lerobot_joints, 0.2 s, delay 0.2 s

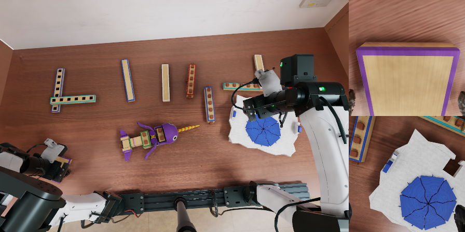R joints -6 78 76 -70 -3 -19, 286 -263 212, 30 2 -95, 25 -97 6, 96. L joints 59 100 55 -44 0 80, 147 491 18, 0 1 -100, -36 -93 -1, 91. Camera 72 31 786, 32 -2 -95, -7 -100 0
{"right_j1.pos": -5.7, "right_j2.pos": 77.9, "right_j3.pos": 75.9, "right_j4.pos": -70.2, "right_j5.pos": -3.2, "right_j6.pos": -19.1, "right_grip.pos": 99, "left_j1.pos": 58.7, "left_j2.pos": 99.7, "left_j3.pos": 54.5, "left_j4.pos": -44.1, "left_j5.pos": 0.5, "left_j6.pos": 79.6, "left_grip.pos": 94}

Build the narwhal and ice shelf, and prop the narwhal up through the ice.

{"right_j1.pos": -5.7, "right_j2.pos": 77.9, "right_j3.pos": 75.9, "right_j4.pos": -70.2, "right_j5.pos": -3.2, "right_j6.pos": -19.1, "right_grip.pos": 100, "left_j1.pos": 58.9, "left_j2.pos": 100.4, "left_j3.pos": 54.4, "left_j4.pos": -43.8, "left_j5.pos": 0.5, "left_j6.pos": 79.3, "left_grip.pos": 95}
